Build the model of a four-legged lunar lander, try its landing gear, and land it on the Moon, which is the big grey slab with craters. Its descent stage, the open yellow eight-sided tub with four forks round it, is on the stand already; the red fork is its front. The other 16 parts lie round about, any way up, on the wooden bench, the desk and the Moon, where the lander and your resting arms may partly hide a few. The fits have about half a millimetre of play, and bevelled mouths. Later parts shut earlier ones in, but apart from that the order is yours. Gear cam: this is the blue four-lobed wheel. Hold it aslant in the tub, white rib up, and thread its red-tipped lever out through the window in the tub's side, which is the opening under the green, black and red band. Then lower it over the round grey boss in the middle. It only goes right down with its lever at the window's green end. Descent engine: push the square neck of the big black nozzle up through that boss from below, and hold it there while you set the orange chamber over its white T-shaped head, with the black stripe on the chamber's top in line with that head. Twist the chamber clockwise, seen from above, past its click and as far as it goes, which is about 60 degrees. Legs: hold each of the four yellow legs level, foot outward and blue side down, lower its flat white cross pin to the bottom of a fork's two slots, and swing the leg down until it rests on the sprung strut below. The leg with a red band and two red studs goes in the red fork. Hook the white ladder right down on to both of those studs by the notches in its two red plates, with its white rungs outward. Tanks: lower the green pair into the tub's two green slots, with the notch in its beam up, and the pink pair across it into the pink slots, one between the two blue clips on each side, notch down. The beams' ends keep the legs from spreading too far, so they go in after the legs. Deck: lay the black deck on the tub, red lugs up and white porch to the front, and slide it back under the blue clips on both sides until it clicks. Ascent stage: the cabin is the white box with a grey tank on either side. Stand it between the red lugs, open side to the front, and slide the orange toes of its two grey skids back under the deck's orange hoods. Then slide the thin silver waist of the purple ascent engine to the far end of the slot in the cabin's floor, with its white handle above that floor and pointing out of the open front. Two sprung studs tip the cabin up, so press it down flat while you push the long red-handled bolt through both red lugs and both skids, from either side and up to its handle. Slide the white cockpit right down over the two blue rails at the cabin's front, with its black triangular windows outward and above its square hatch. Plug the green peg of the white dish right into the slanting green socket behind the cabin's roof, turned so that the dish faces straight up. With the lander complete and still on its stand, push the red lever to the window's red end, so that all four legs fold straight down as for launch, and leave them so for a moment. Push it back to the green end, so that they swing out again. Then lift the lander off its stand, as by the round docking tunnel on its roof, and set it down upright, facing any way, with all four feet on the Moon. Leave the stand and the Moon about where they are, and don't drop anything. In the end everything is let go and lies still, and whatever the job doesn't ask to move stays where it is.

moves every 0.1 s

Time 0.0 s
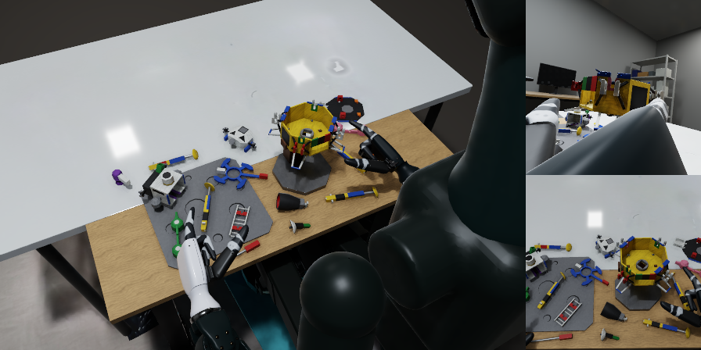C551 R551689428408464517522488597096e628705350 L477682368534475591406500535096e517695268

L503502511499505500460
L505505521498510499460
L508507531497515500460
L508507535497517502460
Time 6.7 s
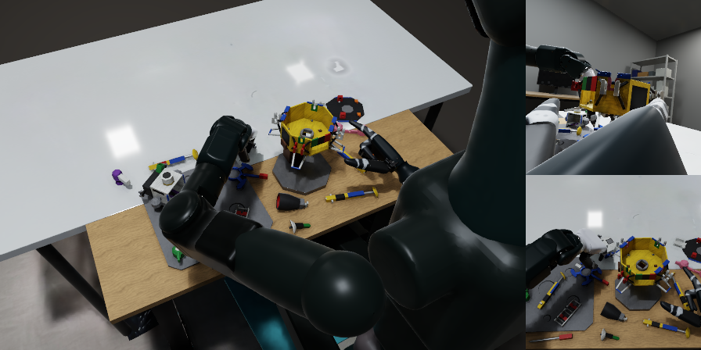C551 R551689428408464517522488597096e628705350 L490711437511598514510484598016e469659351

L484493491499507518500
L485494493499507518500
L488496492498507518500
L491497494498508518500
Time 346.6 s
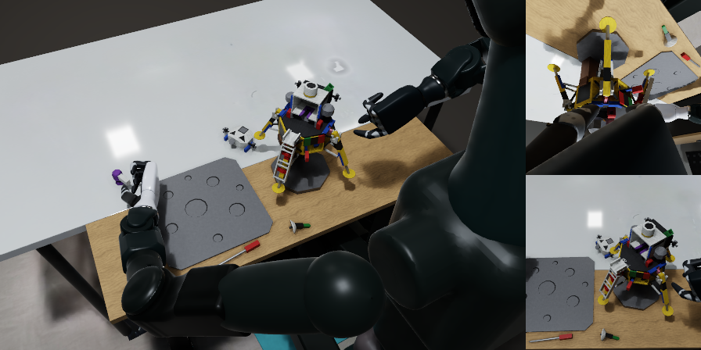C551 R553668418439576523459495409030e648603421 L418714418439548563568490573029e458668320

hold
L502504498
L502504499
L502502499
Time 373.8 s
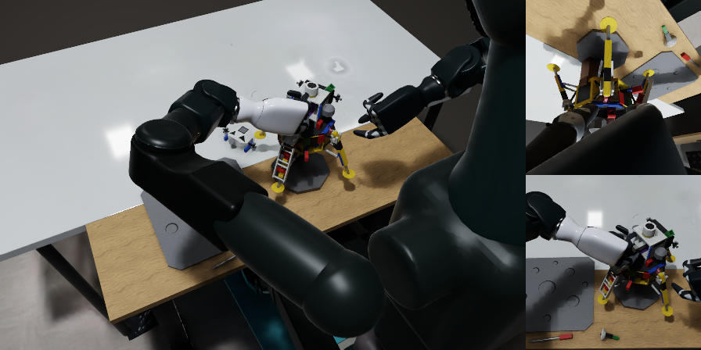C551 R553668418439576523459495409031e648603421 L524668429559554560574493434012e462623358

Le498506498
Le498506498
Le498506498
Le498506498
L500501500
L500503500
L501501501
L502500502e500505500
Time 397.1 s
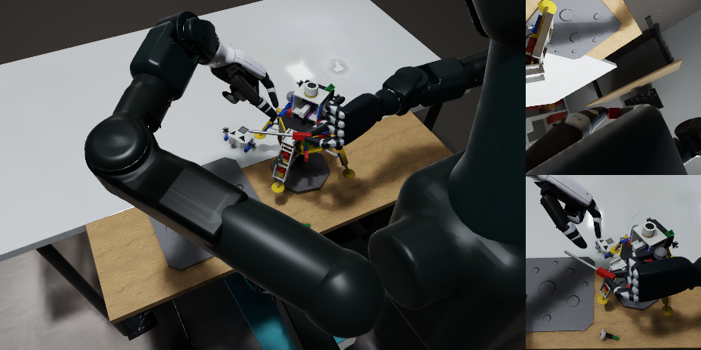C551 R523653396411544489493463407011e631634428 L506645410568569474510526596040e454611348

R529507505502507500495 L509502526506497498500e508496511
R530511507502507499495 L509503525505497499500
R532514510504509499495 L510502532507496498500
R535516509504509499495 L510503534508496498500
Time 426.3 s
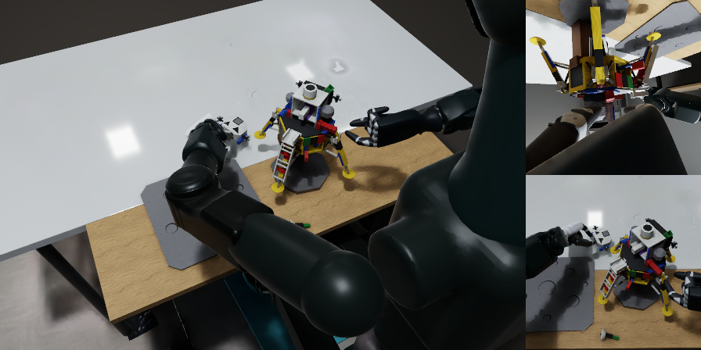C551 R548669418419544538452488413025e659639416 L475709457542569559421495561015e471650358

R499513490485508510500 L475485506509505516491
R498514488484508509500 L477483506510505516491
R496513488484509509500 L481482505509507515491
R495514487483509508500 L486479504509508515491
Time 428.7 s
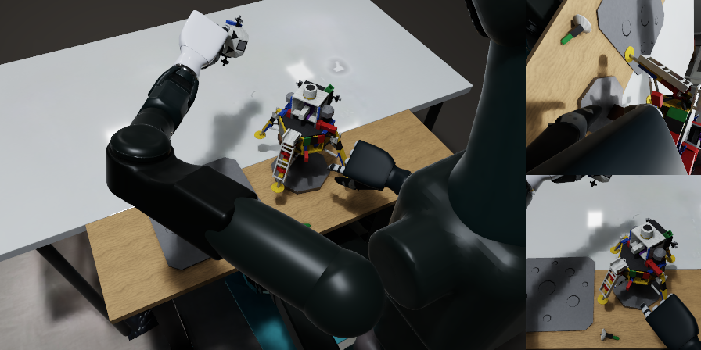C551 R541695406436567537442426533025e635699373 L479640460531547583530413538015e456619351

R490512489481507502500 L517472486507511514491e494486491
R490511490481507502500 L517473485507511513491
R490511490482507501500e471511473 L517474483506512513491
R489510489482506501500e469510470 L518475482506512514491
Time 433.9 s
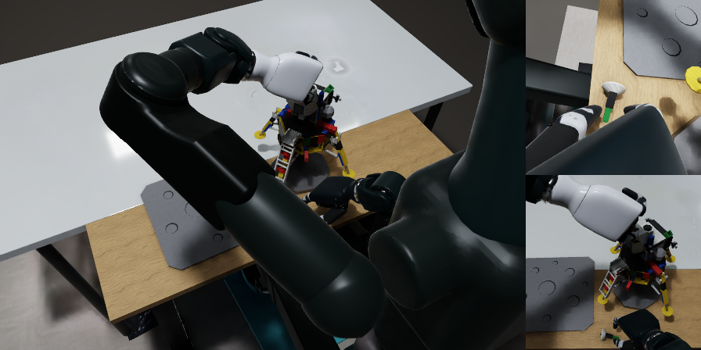C551 R527717391441580487456482588025e603704350 L521647426534575557589493455015e464591353

L503499501
L502502500499501500491
L501502499
hold
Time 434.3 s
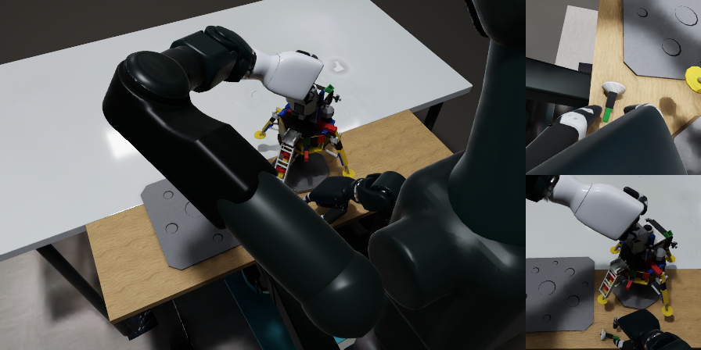C551 R527717391441580487456482588025e603704350 L522647427534575556589493455015e465591354

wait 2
L501502500
L501503500500502500491
L501505499
L501507499
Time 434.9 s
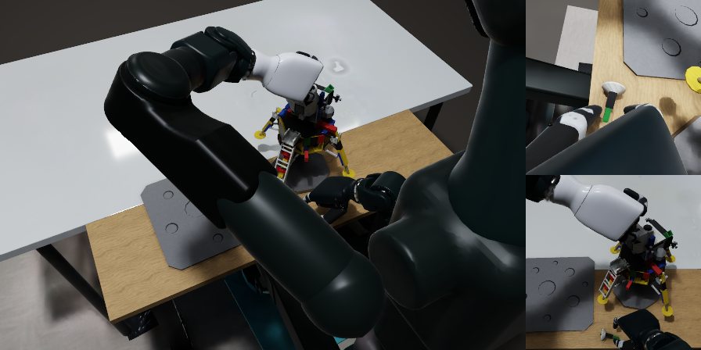C551 R527717391441580487456482588025e603704350 L522648427535575556589492454015e465592354

L501507499
L501508499
L501507500
L501507500
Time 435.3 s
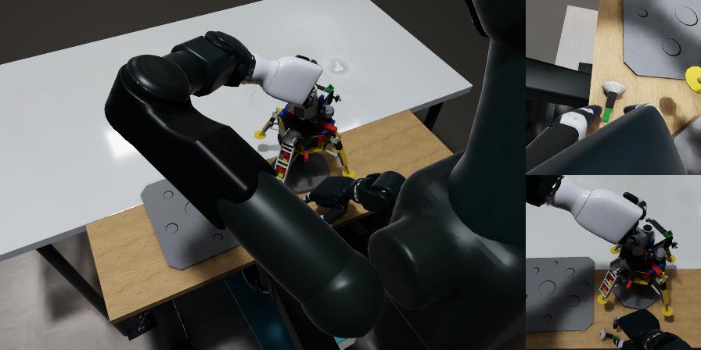C551 R527717391441580487456482588025e603704350 L522651427535575555589492454015e464593355

L501507500
L501506500
L501506500
L501506500
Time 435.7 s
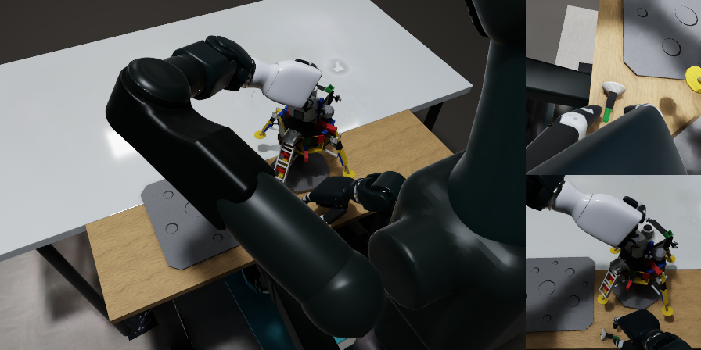C551 R527717391441580487456482588025e603704350 L522653427535575555589492454015e464594355

L501507500
L501507500
L501507500
L501507500
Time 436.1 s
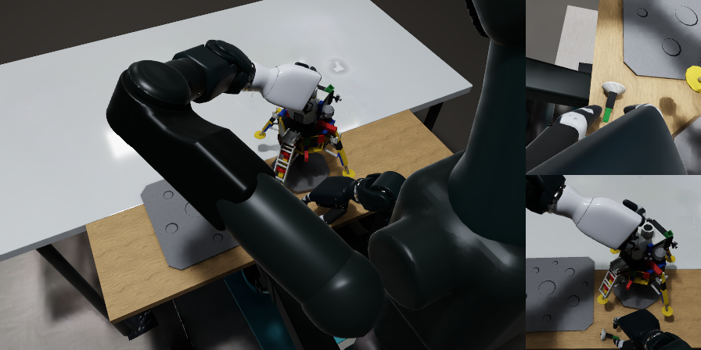C551 R527717391441580487456482588025e603704350 L522654427535575556588492454015e464595356

L501508500
L501509500
L500500500
L500500500
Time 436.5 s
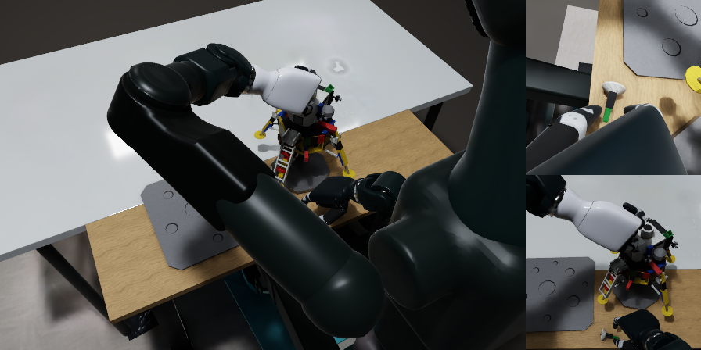C551 R527717391441580487456482588025e603704350 L522656427535575556588492454015e464596356

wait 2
L499499500
L499498500501500501491
L500501499
L500503499
L500504499
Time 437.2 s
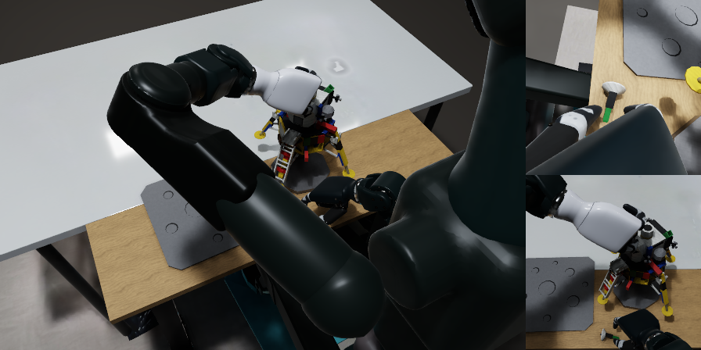C551 R527717391441580487456482588025e603704350 L522657426535575556589493454015e464596356

L500503500
L500503500
L499504500
L499504499
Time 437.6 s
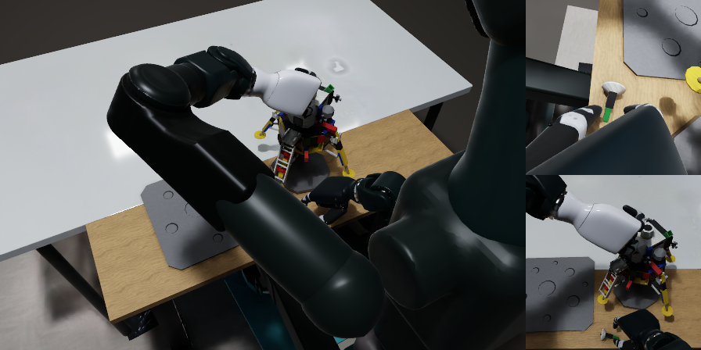C551 R527717391441580487456482588025e603704350 L522657426535575556588493454015e464597356

L499504499
L499504499
L499504500
L499504499
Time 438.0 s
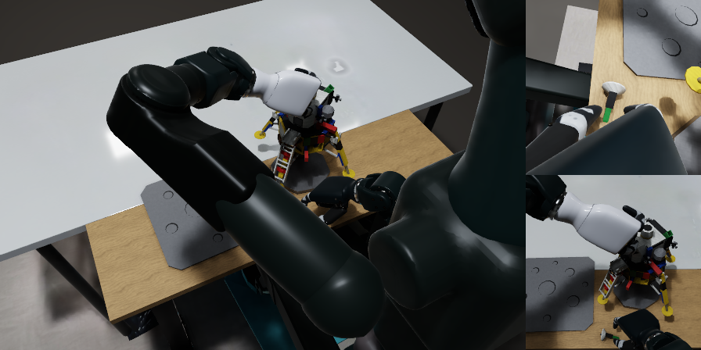C551 R527717391441580487456482588025e603704350 L522657426535575556588493454015e464597356

L499504499
L500500500
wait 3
L499501499
hold
L499502499
L499503499
L499503499
L499503499
L499503498
L499503499
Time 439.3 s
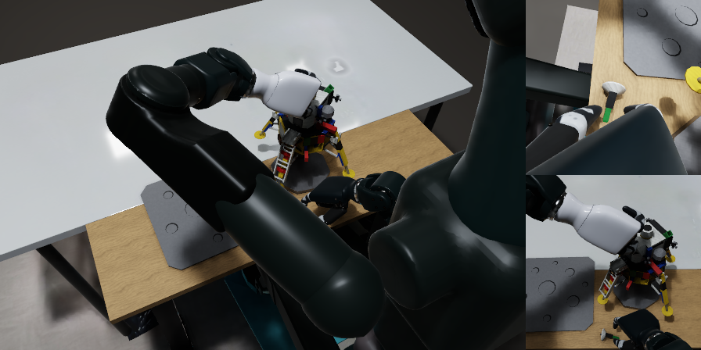C551 R527717391441580487456482588025e603704350 L522657426535574557588494454015e463597356

L499503499
L499503499
L499503499
L499502499
L499503499
L499502499
L499502499
L499500500500500500525
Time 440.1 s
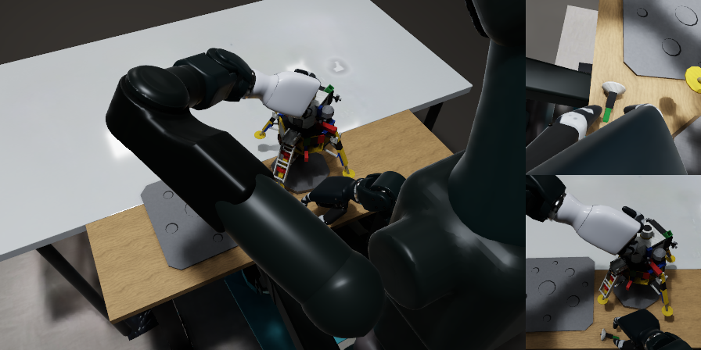C551 R527717391441580487456482588025e603704350 L522658426535574557588493454015e463597356

L500498501500500500525
L500498501500500500515
L499500501499500500505
L498496499
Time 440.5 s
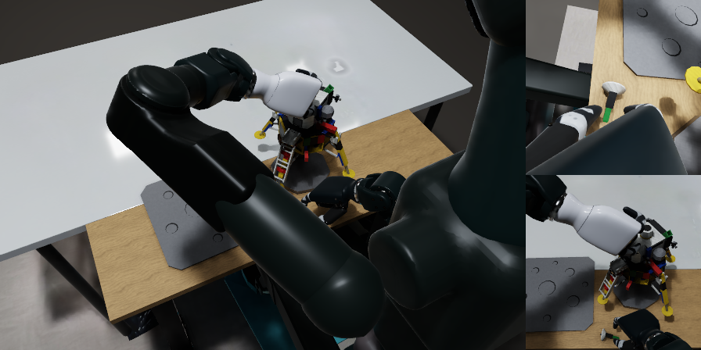C551 R527717391441580487456482588025e603704350 L522657426536574556588493453026e463597356

L498493498
L497486496
L496480495
L496471494
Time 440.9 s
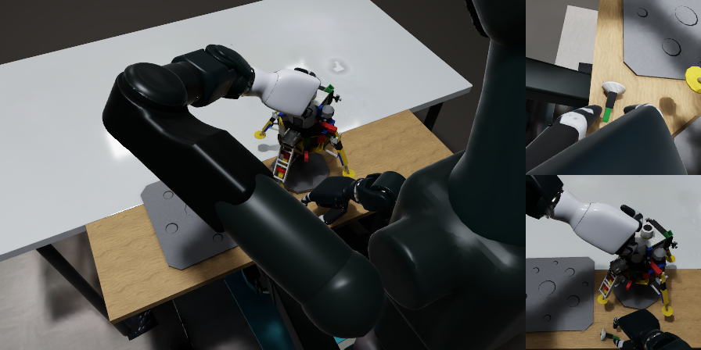C551 R527717391441580487456482588025e603704350 L521655424535576555588493454027e463595354

L497465492
L499473496
L500483500
L502491501
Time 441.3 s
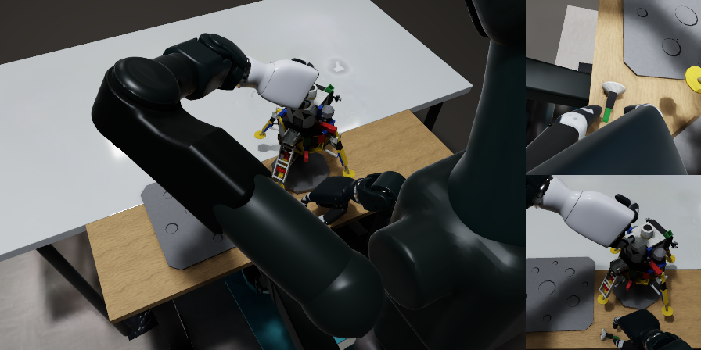C551 R527717391441580487456482588025e603704350 L519649423534576556589494454027e462591351

L502493500
L502493500
L502493501
L502495501
L501496501
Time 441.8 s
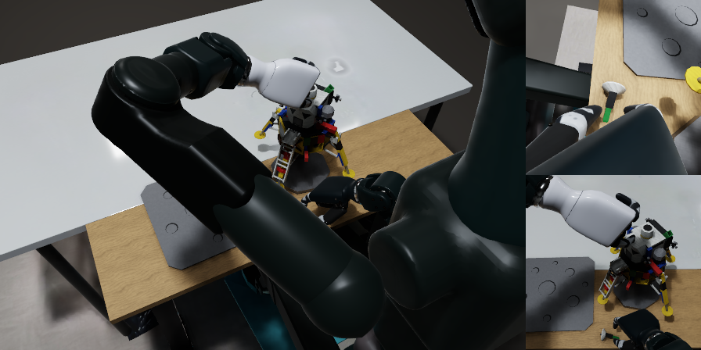C551 R527717391441580487456482588025e603704350 L520648422535575556588493454027e462590351

L501498500
hold
hold
hold
hold
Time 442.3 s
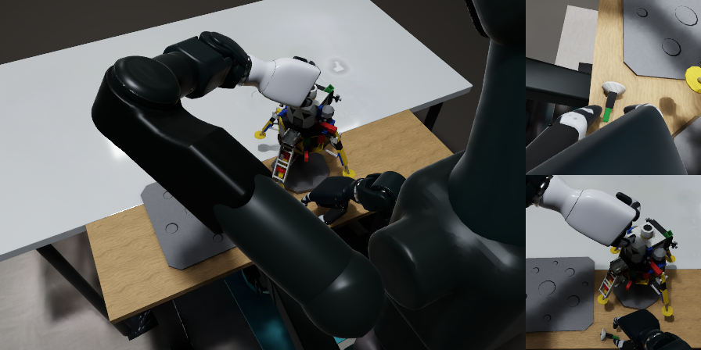C551 R527717391441580487456482588025e603704350 L520648422535575556588493454027e462590351

L500506504498494498470
L502513508496489497470
L503516509495488496492
L503517508494488495500
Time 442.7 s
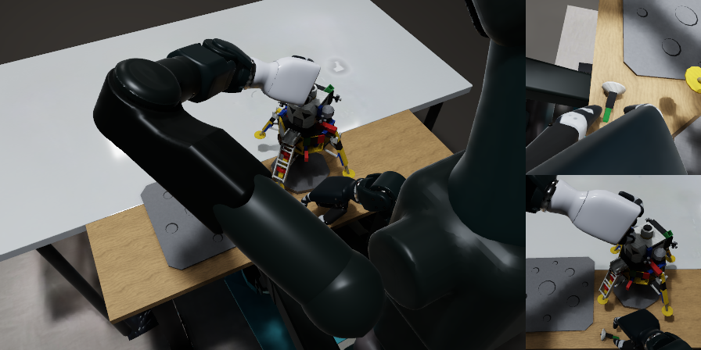C551 R527717391441580487456482588025e603704350 L520650426531576558594487467000e462592352

L503516508494489496500
L503514506495491497500
L503511505496493497500
L502508502498496498500e504498504
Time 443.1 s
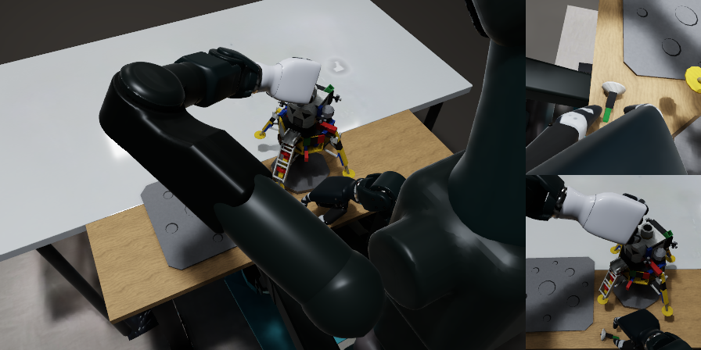C551 R527717391441580487456482588025e603704350 L522654429528577557596480480000e463594353

L501508502498496499500e505497504
L500508503497495500500
L502506505497494499500
L502507505498494498500
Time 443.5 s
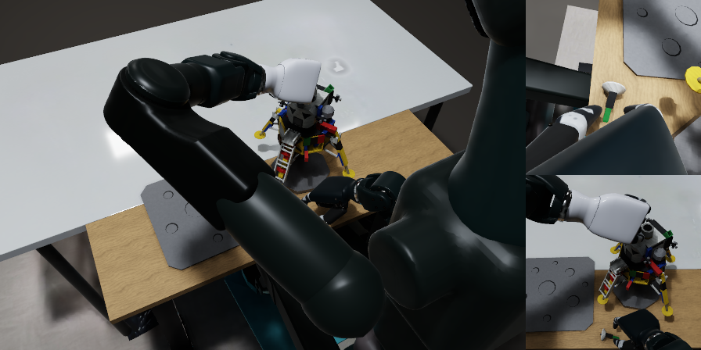C551 R527717391441580487456482588025e603704350 L522655431525579557597478488000e464594355

L502506502498496499500
L501505500
L500503500
L500503500
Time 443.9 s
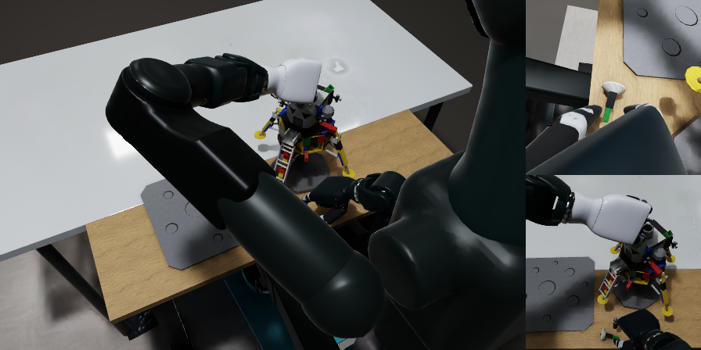C551 R527717391441580487456482588025e603704350 L522656431524579556597477490000e464594355

L500503499
L499503499
L499502500
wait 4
L500501500
L501502500
L500503500
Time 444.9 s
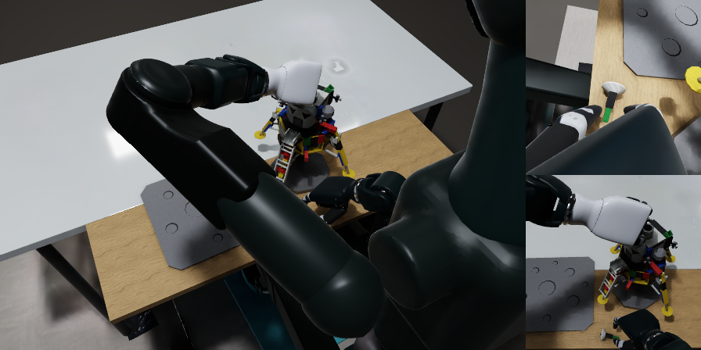C551 R527717391441580487456482588025e603704350 L523657431525579556597477490000e464595356

L499503500
L499504499
L499504499
L499504500
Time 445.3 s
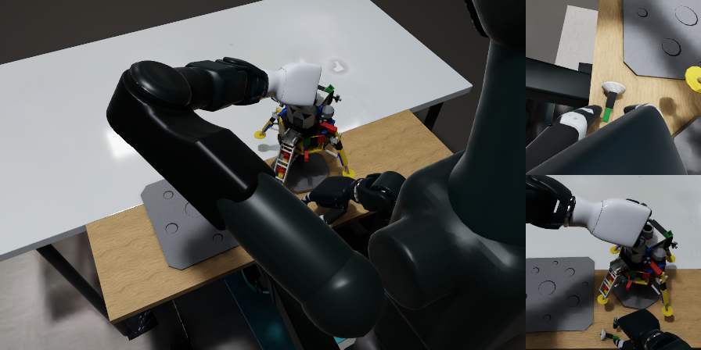C551 R527717391441580487456482588025e603704350 L522658431525579556597477490000e464596356

L499504500
L499505499
L499506499
L499505499
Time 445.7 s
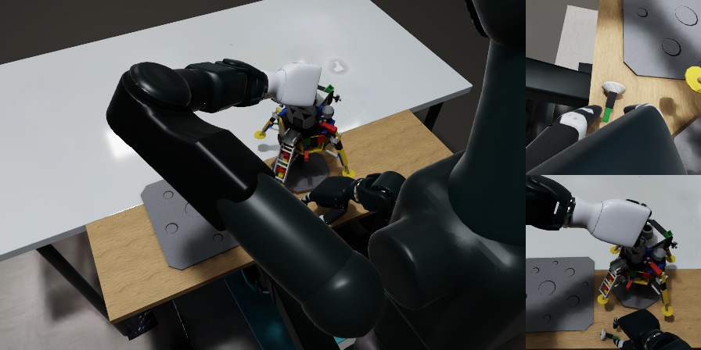C551 R527717391441580487456482588025e603704350 L523658431525579556597476490000e464596356

L498505499
L498505499
L498505498
L498505498
L498505499
L498504499
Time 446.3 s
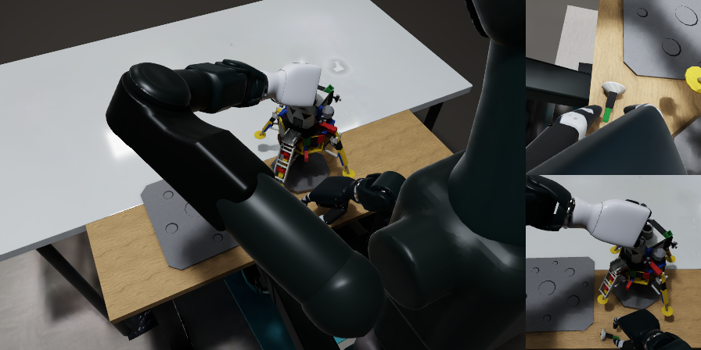C551 R527717391441580487456482588025e603704350 L523659431525578557597476490000e464596356

L500500500500500500500
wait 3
R497503499 L499496499
R494507497 L499491499
R492509497 L500484497504501501500
R492510496 L502477496509503501500
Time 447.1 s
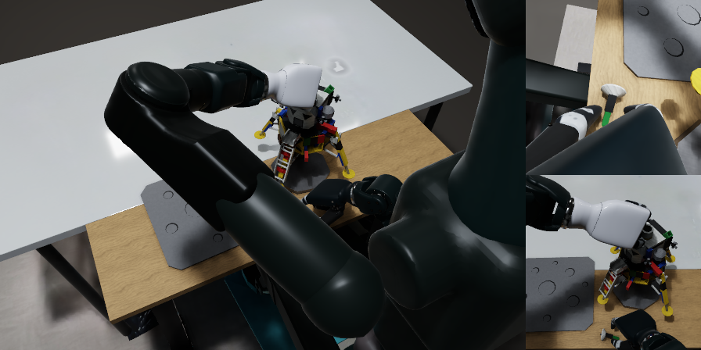C551 R525720391441580488456482588025e602704349 L522657430525578558597478488000e463595354

R493509497 L502474494514505502500
R494508496 L501475491516506503500
R496505498 L501482493511504501500
R497504498 L500485493510504501500
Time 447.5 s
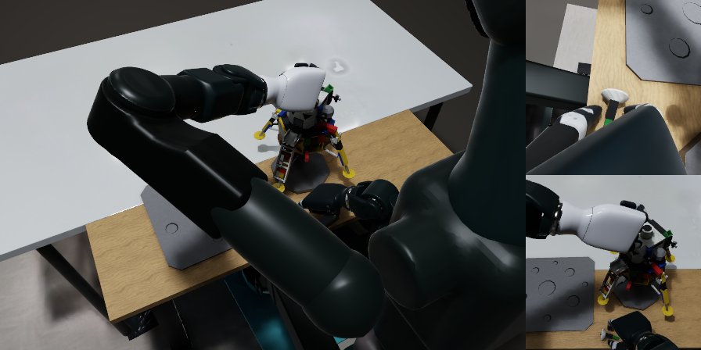C551 R523722390442580487456482588025e601704348 L523652426527569568596484478000e460594349

R497503499 L500486494512504502500
R497503499 L501488492512504501500
R498501499 L500491495507502500500e491508490
R499501499 L500493495506502500500e491509491
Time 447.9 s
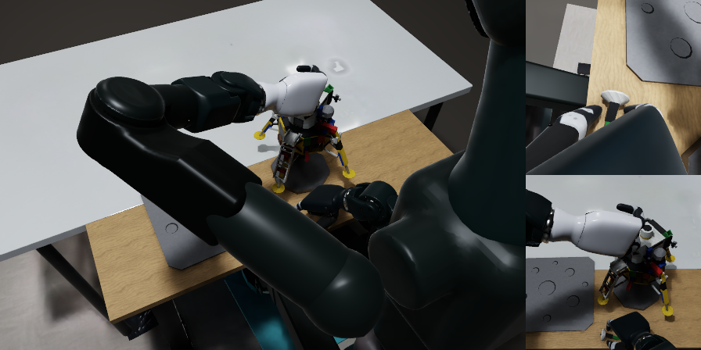C551 R522723390442580487456482588025e601704348 L523649424528560575595490472000e457595346

L500491496507502500500
R499501500 L500491495508503500500
L500489495509503501500
L500491496507502501500e491510491
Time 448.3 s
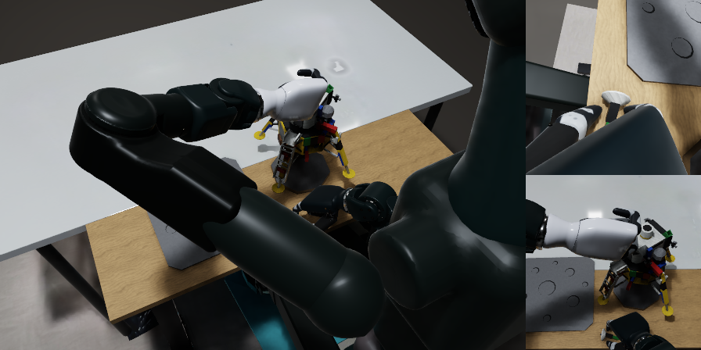C551 R522724390442580487456482588025e601704348 L523647422530553579594495467000e455597344

L500493498504501500500e493509493
L500495500
L500496501
L500495501
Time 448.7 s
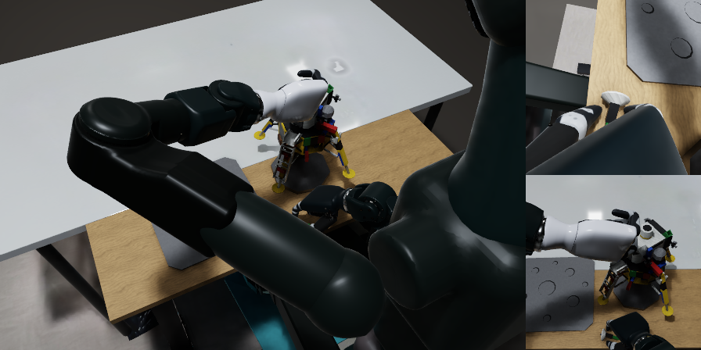C551 R522723390442580487456482588025e601704348 L523647421531552580594496467000e453599342

L500495501
L500496501
L500497500
hold
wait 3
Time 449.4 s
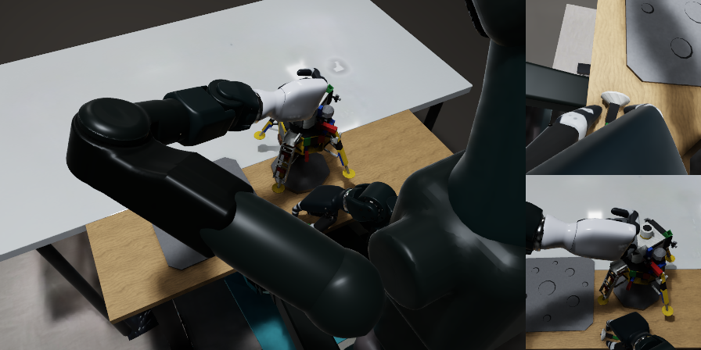C551 R522723390442580487456482588025e601704348 L523646421531552580594495467000e453599342

R499500500500500500476
R499500500500500500476
R500500500500500500495
R500500500500500500495
R500500500500500500495
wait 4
R499487502500500501495
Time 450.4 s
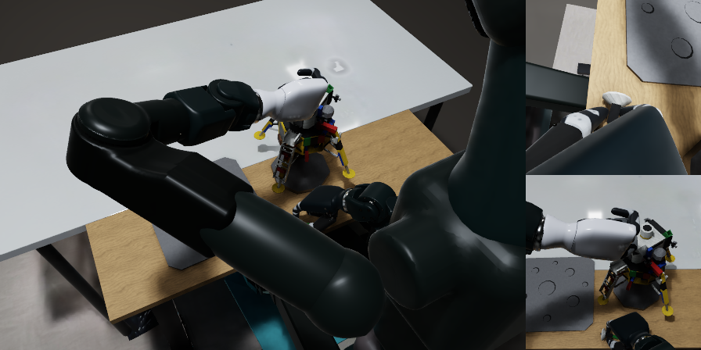C551 R522723389442580487456483588011e601704348 L523646421531551580594496467000e453599342

R498474503501500502495
R494462505500498510495
R492458506499496516495
R496461507500495518495
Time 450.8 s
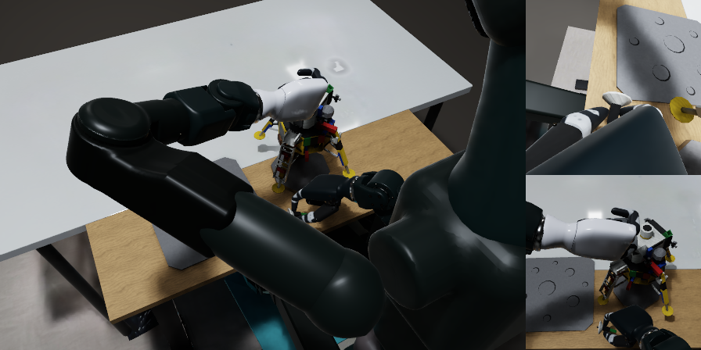C551 R519710390431570483456478587011e600704351 L523646421531551580594496467000e453599342

R500464509501495517495e518502521
R507470509503496517495e526503516
R513474512505498517495
R522481511507501515495
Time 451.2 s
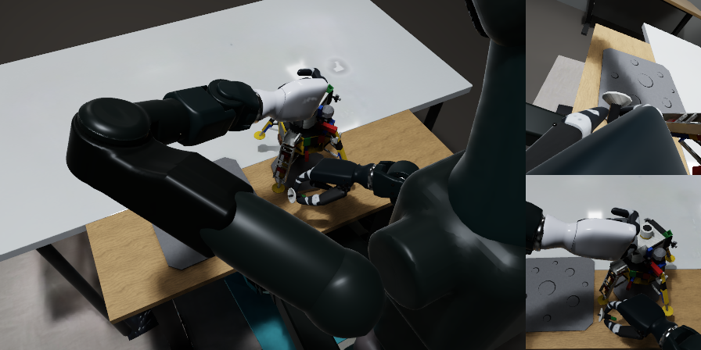C551 R520696393415550482460463584011e609705354 L523646421531551580594496467000e453599342

R526487508507503514495
R529489505507504515495
R531490503507505515495
R528489502505504514495
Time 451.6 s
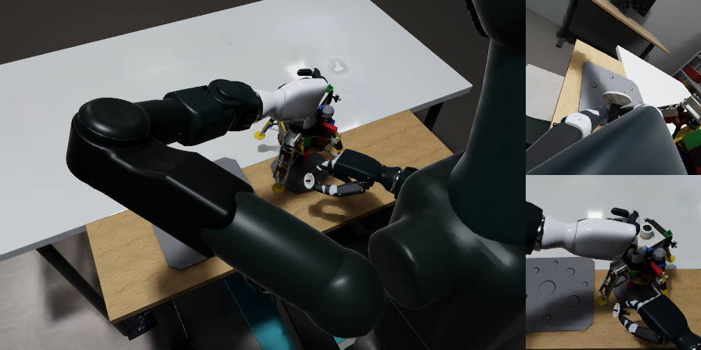C551 R529687396405529492476445580011e621705348 L523646421531551580594496467000e453599342

R524488502502504515495
R519483506501504516495
R515482508500503516495e518498496
R512479512500503517495e514498504
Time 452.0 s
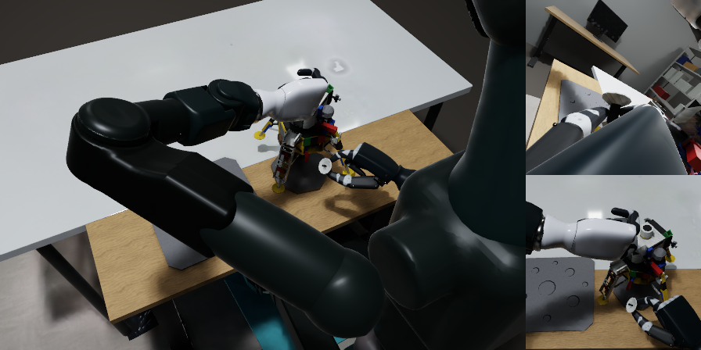C551 R536678399400504498496440580011e627705343 L523646421531551580594496467000e453599342

R511478515500504517495
R510478517499505517495
R510476519498506517495
R509475519497506518495e495501505
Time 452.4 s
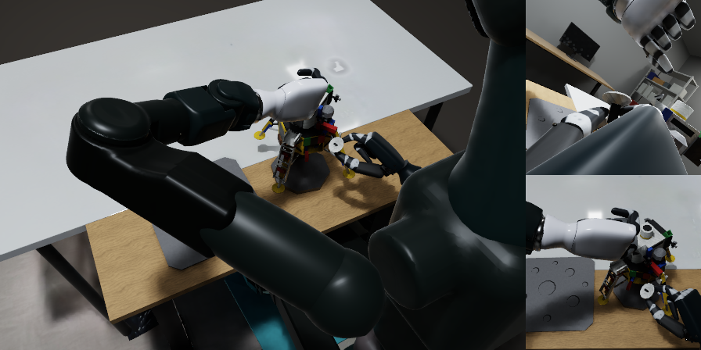C551 R540669406402480506517443580011e627705343 L523646421531551580594496467000e453599342

R509474519496506518495e494501507
R508476519496506517495
R508476519496507517495
R507477521496508517495
